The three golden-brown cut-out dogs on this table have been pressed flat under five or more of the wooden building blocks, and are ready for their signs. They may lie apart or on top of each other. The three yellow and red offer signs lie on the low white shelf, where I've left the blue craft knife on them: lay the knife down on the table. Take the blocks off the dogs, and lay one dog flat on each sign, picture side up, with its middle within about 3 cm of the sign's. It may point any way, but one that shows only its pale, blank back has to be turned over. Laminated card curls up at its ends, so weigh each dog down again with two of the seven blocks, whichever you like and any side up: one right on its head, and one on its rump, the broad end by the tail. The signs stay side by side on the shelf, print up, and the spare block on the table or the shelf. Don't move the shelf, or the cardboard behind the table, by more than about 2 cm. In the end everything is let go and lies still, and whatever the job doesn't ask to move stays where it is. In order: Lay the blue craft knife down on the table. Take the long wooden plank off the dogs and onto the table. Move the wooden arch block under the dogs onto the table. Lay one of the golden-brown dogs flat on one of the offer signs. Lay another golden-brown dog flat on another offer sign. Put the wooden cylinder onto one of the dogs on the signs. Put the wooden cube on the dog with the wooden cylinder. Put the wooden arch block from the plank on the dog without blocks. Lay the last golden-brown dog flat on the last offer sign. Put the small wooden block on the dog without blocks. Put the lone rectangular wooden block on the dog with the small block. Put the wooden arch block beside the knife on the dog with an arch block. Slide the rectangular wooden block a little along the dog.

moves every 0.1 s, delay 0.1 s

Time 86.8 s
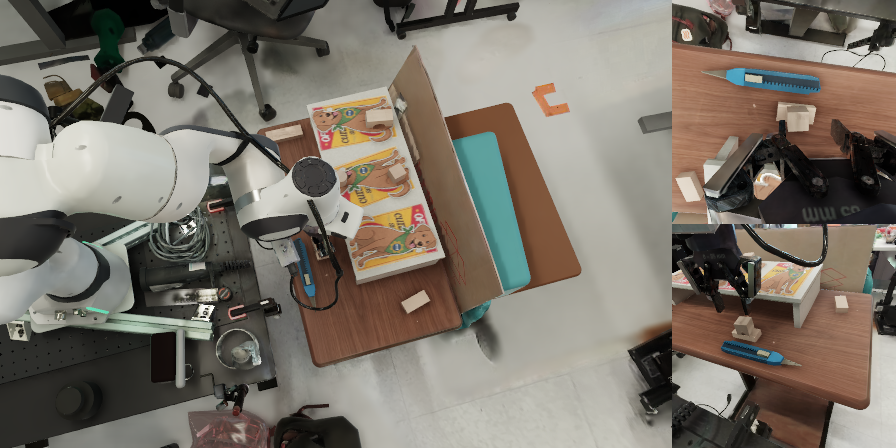C572 R494774334498600501461498592058e411630310

R506499494499497498500
R506499494499497499500
R505499495499497499500
R504499496
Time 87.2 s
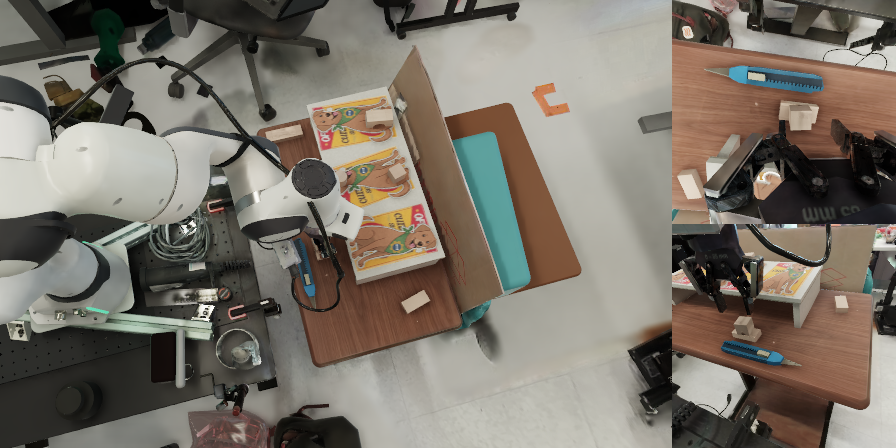C572 R495773333499600501460499592058e411630310

R503499499
R502499500
R502499501
hold
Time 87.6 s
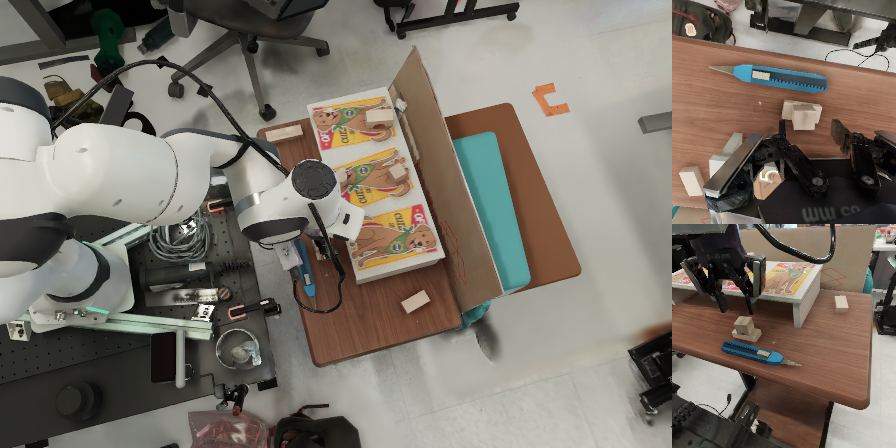C572 R495773332500600500459500591058e411630310

hold
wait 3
R500509501
R500518501500501500500
R502526501500502500500
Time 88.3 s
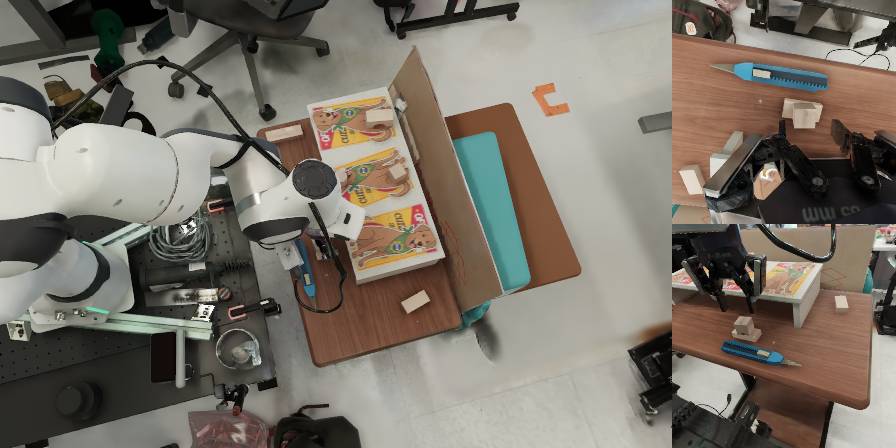C572 R495774332500600500458500591058e413631309

R503531502500503500500
R503529503500504500500
R503525505500504500500
R503516505500503500500
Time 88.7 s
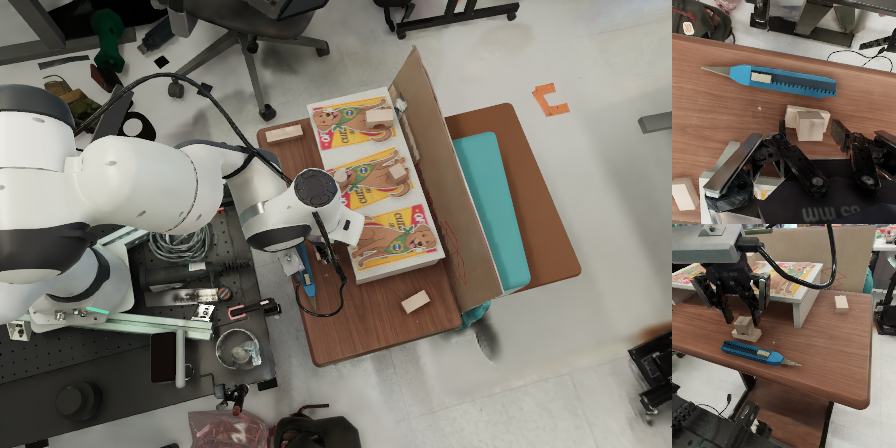C572 R495781331499600500458500591058e417633309

R503509505500503499500
R504504504500503499500
R503501504499503499500
R502500504499503499460
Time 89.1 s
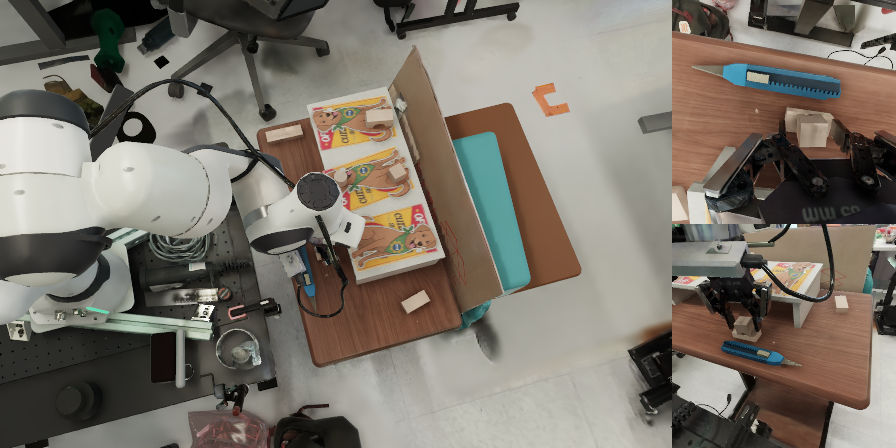C572 R496784332499600501458499591058e420635308

R501500504499503499460
R500501503500503499460
R500500501500502499460
R500485500500501500465
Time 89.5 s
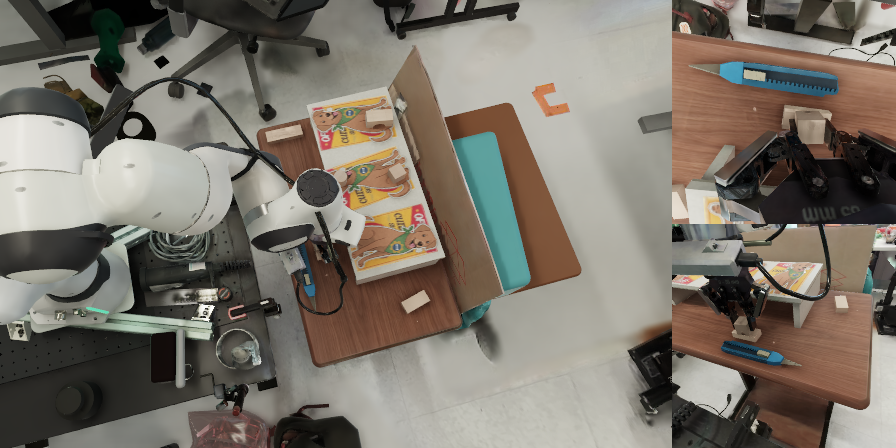C572 R496784333500600500460500592032e420635309

R499470499500500500471
R500444499500500500471
R498421499500500501471
R516418499
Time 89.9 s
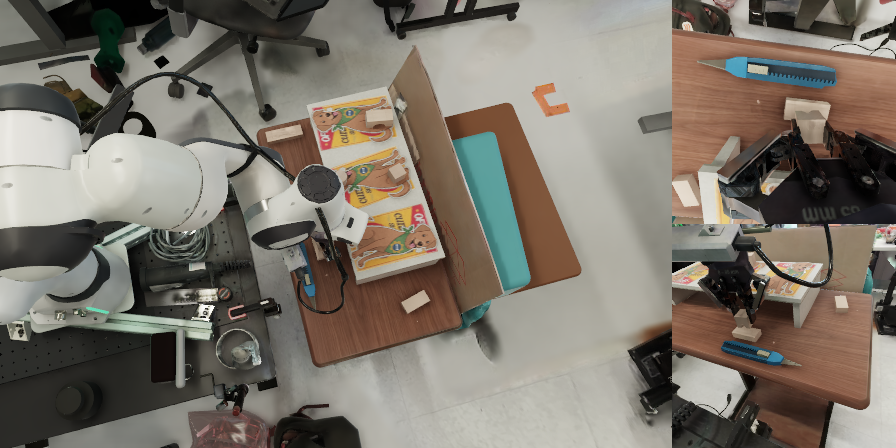C572 R499778333501600500462501592030e417633310

R533424498
R554452498501498502490
R570479500502497503490
R581500501503497504490
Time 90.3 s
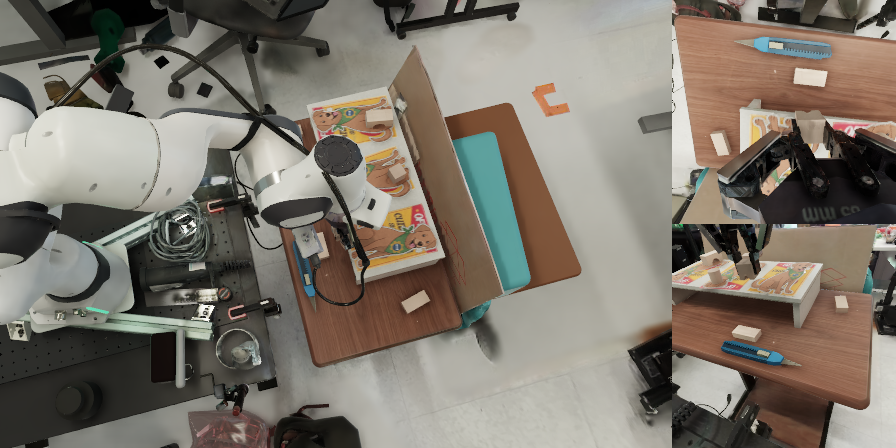C572 R510756332504600497463504593030e410629311

R589512500503497505490
R594518500502497505490
R596518501502497504490
R581520504502496503490
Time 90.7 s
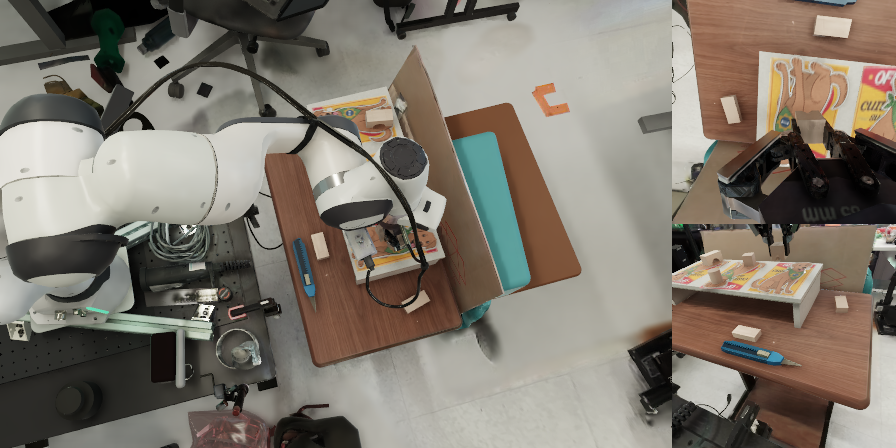C572 R534756331503600498464503593030e426640309

R565523505502496503490
R540522504501496503490
R523518503501496503490
R511512502501496503490
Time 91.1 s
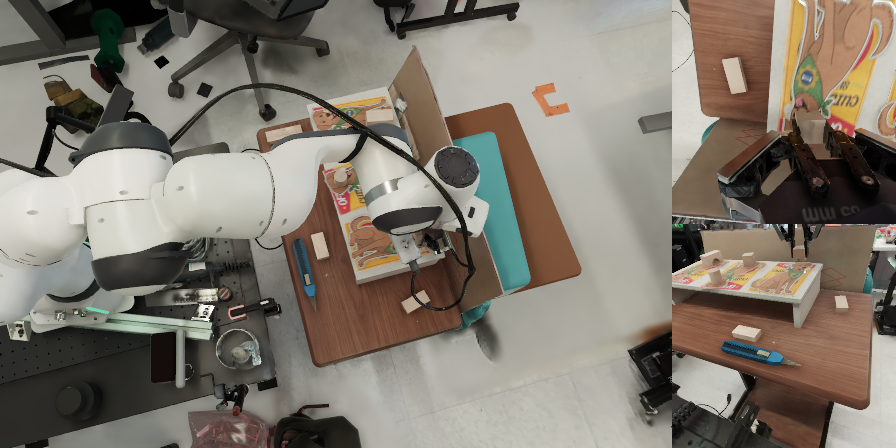C572 R552764332502600499463502593030e440655309

R505506501501496502490
R502502500501496502490
R500501500501497502490
R500500500501497502490
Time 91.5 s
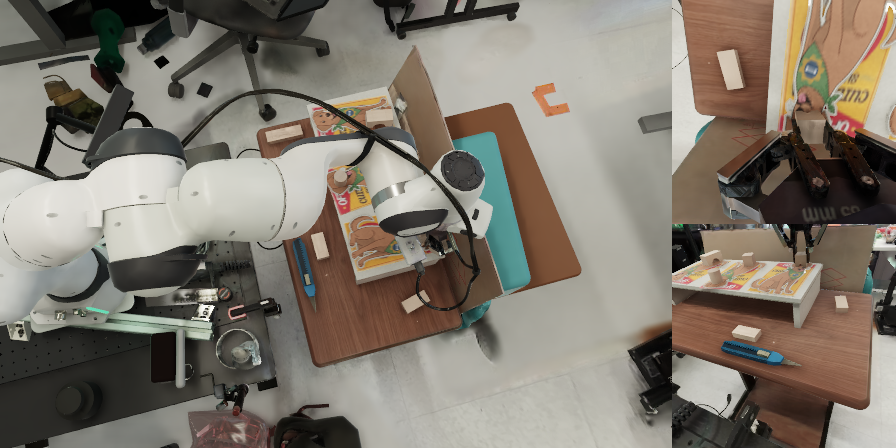C572 R553766332501600499463501593030e442659309

R500499500501497502490
R499499500501497502490
R499499500501496502490
R499499499501496502490
R499499499501496502528
R499499500501497502528
R499498500501498501528
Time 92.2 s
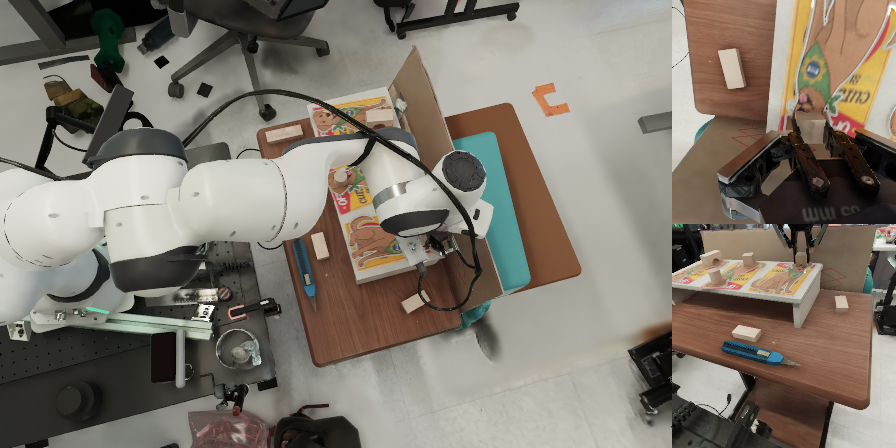C572 R553766332501600499461501592034e442659309

R500497501501499501520
R499485501501500501511
R499472500
R499464481501499500529
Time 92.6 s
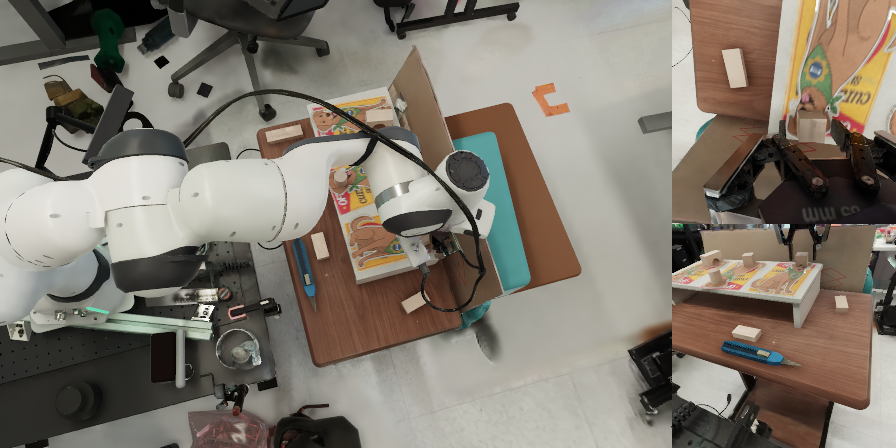C572 R554765331500600499460501592058e442659309

R497459461502498500529
R495473438502496500527
R493489422502495500517
R492511419502494501508
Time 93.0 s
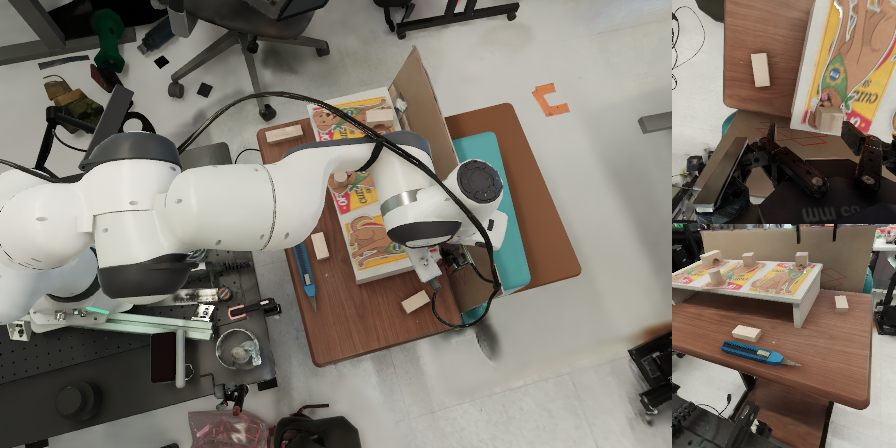C572 R556755316501600498456502590088e441657304

R489528424502494501500
R491549448502496500500
R495566470502498499500
R497568491
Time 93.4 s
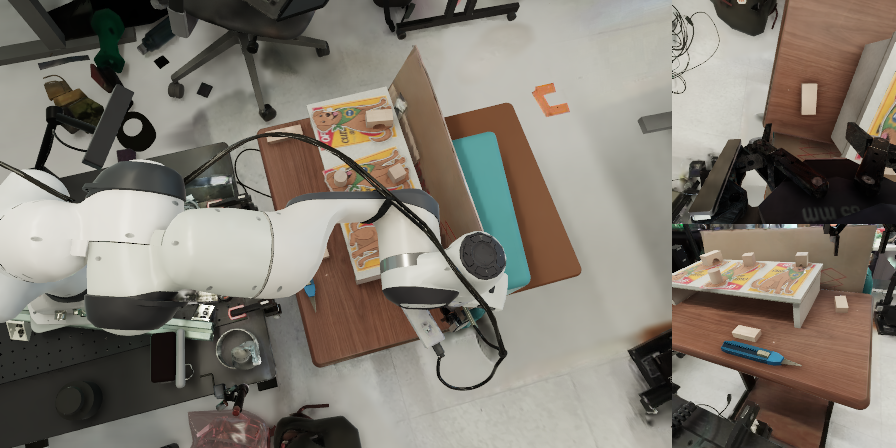C572 R553763295498600498452501588087e441659297

R499562502
R500539504
R501517502
R502502500499499497500
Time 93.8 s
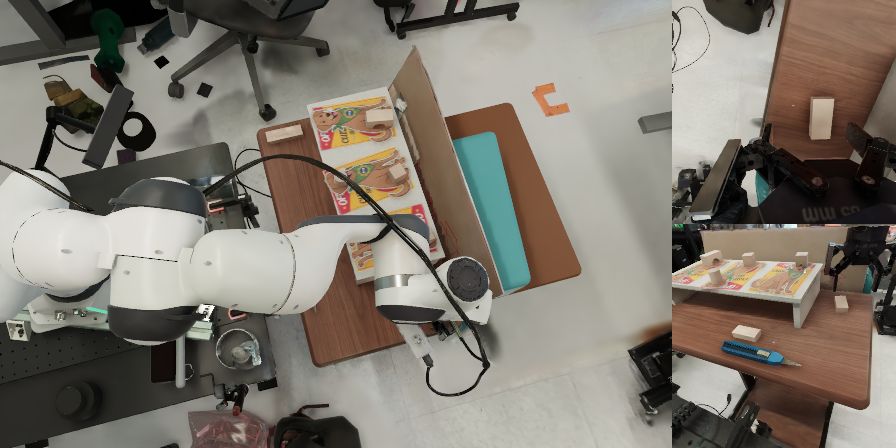C572 R552782295497600501452498588087e445666295

R503495499499499497500
R502495499499500497500
R502495499
R500496499
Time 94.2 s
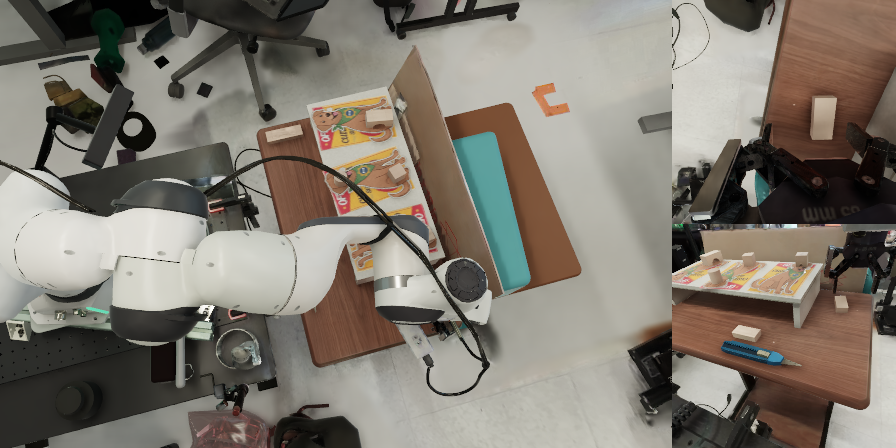C572 R553782295499600501451498587087e445667295

R497497499
R496498500
R495499500
R495500500
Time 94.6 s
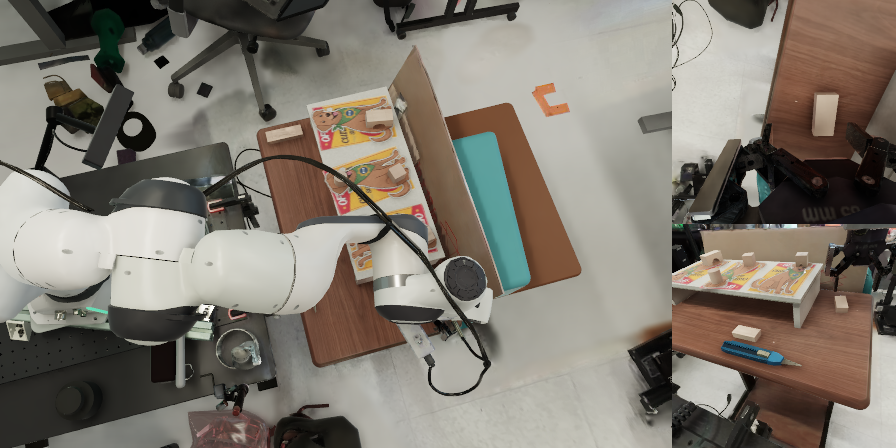C572 R554781294500600500451500587087e445666295

R497500499
R498500499
hold
hold
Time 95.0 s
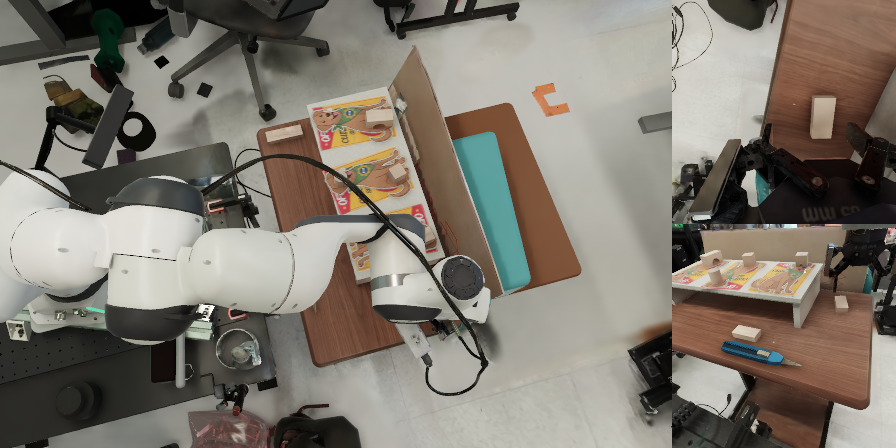C572 R553781294500600500451500587087e444665295

hold
hold
R501512501
R502523503
R502527503
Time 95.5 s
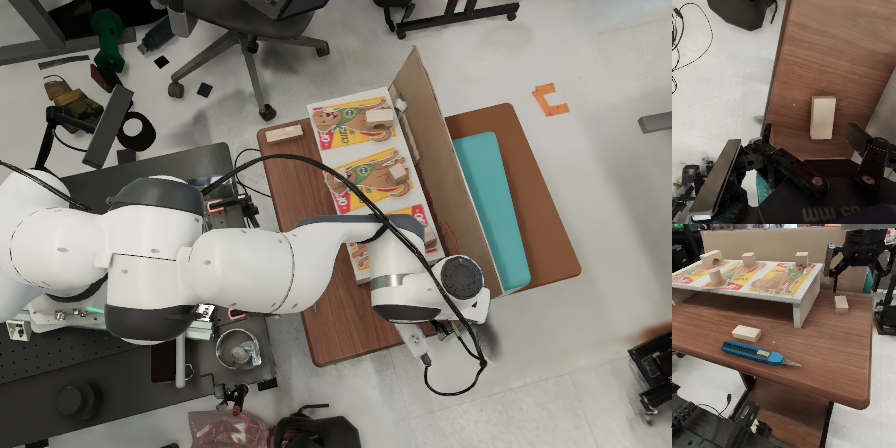C572 R552782294500600500452500588087e444665295

R504528503
R505522502
R506514501
R507508501
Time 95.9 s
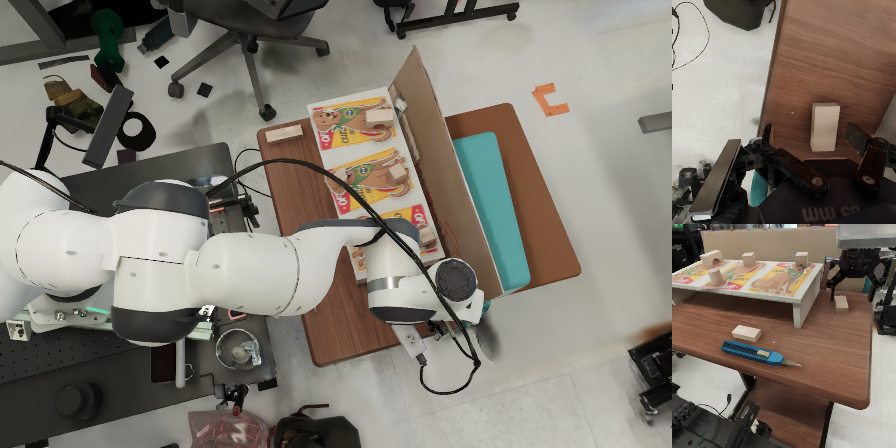C572 R551788295500600500452500588087e445667295

R507505501
R507504501500500500460
R507504501500500500460
R506504501500500500460
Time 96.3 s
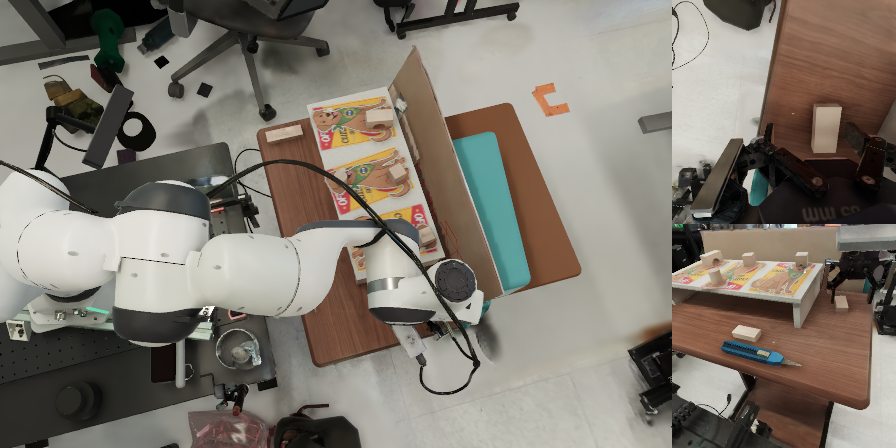C572 R552789295500600500452500588080e446668295

R504503501500500500460
R502485501500500500460
R501467500499500501460
R497439501499500501460
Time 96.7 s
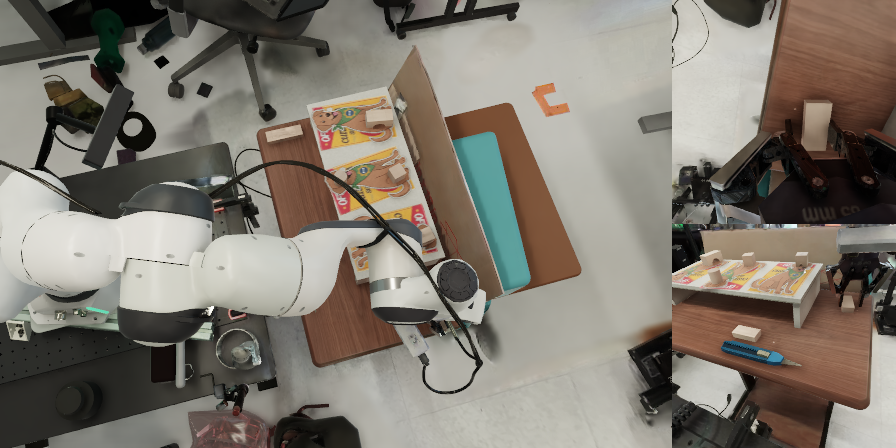C572 R554789295501600500452500588040e446669295

R492416504500500502466
R472416523500500502473
R453426542501500502474
R431453561502500503474
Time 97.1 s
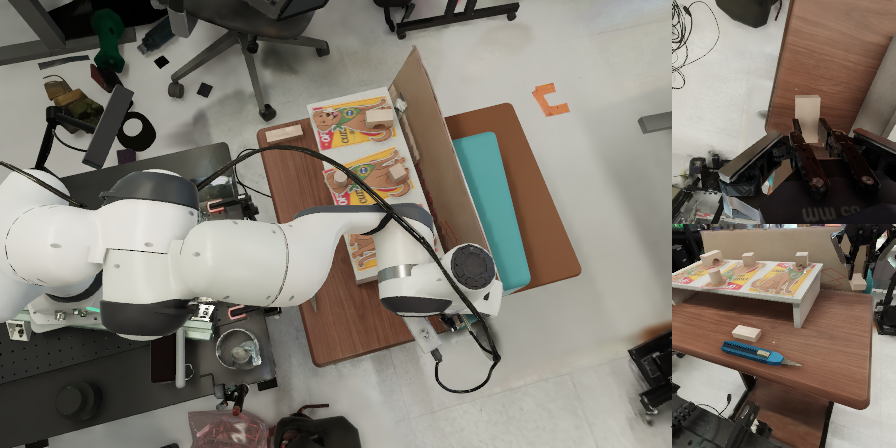C572 R556769297502600498452503588027e442661297

R415476570502500503490
R408491572502500503490
R407496570
R418503555
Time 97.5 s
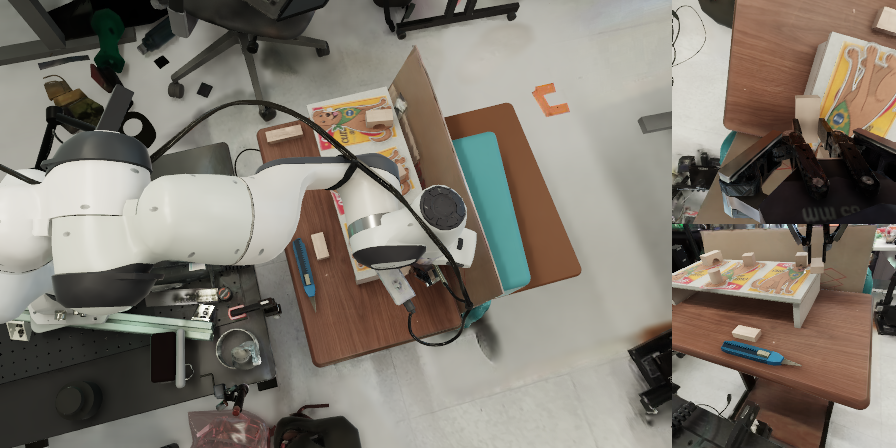C572 R540761318501600499451501587027e432647303

R431507540
R451509520
R466510507
R478508499
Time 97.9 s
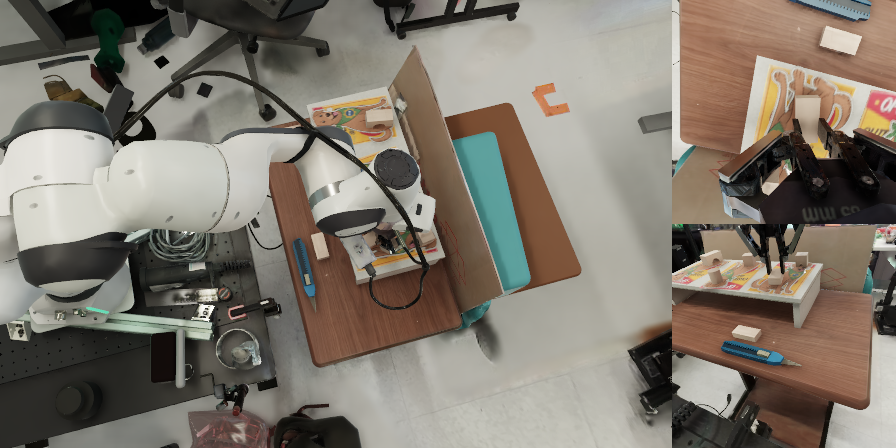C572 R526765332500600499451500587027e426640307

R483506497
R483507497
R483509497
R483509497
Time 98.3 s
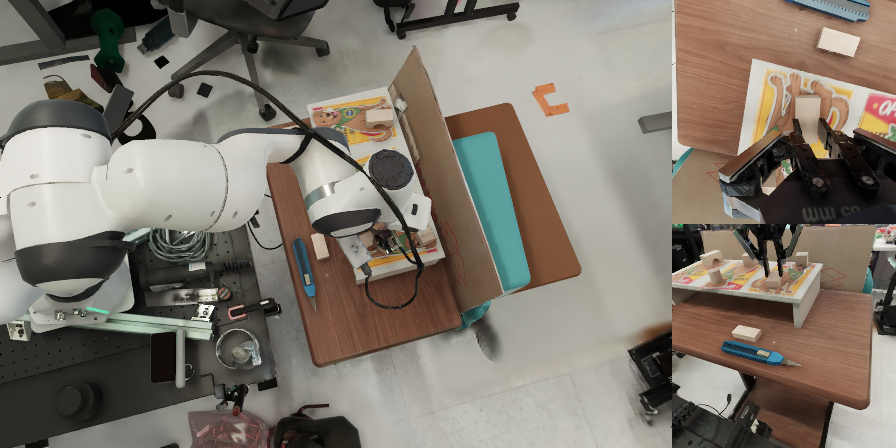C572 R525765332501600500451501587027e425639308

R483509497
R483509497
R483509497
R483509497
R483509497
R483509497
R483509497
R483509497
R483509497
R483509497
R483509497
R483509497
R483508497500501501530
R483508497500501501530
R483507497500501501530
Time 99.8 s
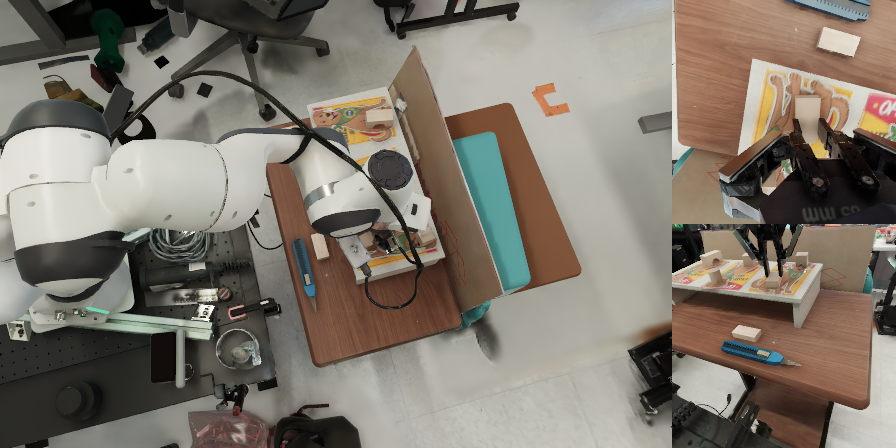C572 R525765332501600500451501587031e425639308

R485504498501501500521
R487489498500500500512
R487474498
R466467499500507500532
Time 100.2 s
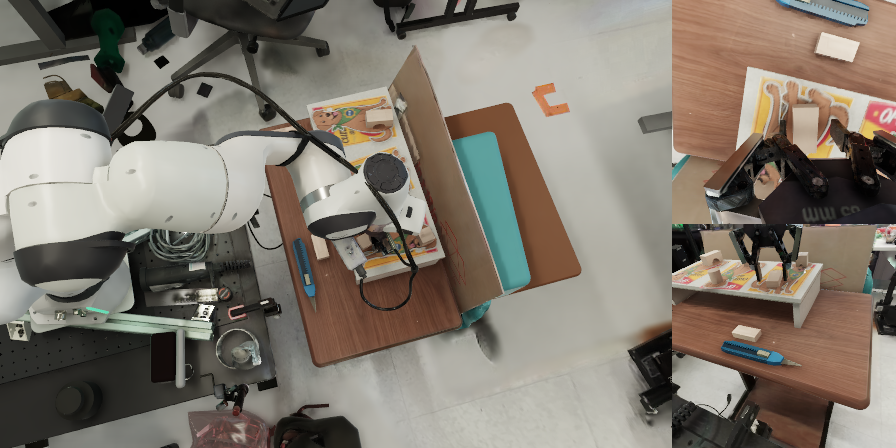C572 R523767332500600500452500587057e424638308

R442465499501513501531
R420483500500520502531
R409501499500523502522
R424530498500518500513
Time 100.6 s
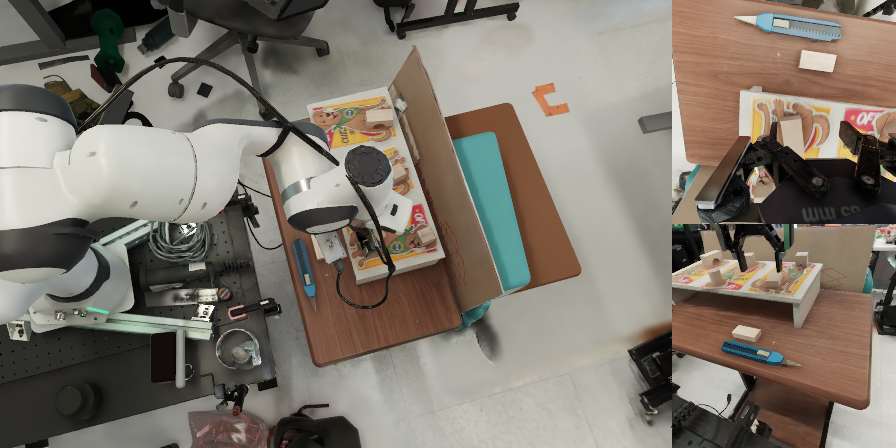C572 R513761333500600500463500593080e417633309

R442552498500511500500
R463556498500505500500
R480553497
R491535498
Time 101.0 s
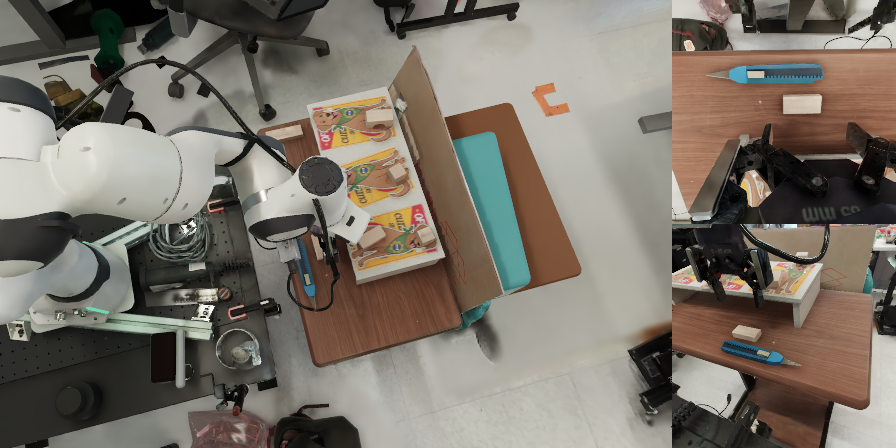C572 R497774333500600500475500597088e413631310

R496519499
R498506500
R499498500
R499496500
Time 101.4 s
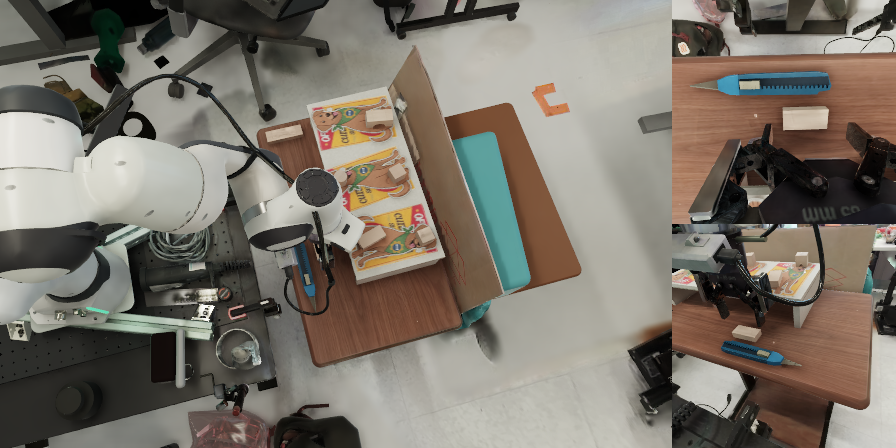C572 R496782333500600500475500597088e418634309

R499496499
R498497498
R498497498
R497498498
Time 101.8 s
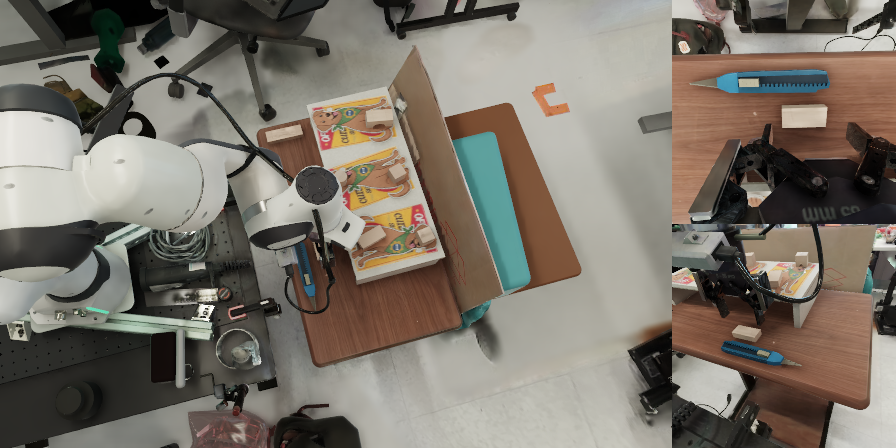C572 R496782333500600500475500597088e418634309

R497499498
R496500499
R496500499
R496500499
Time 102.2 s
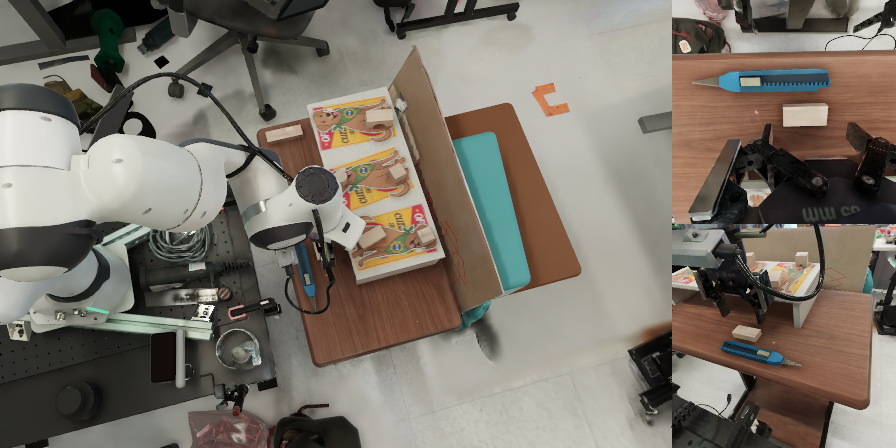C572 R497781333500600500475500597088e418634309

R497500499
R498500499
hold
hold
